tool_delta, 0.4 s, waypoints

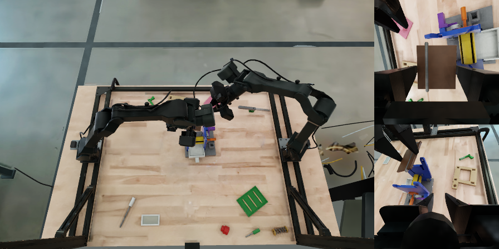R 112 875 480, -65 73 -20, -16 13 98, 23. L 31 842 394, 20 91 37, -10 40 -91, 59. Camera 1027, 1 91 42, 100 -1 0

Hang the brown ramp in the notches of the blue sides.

R500500500500500500501 L505503505501501492460
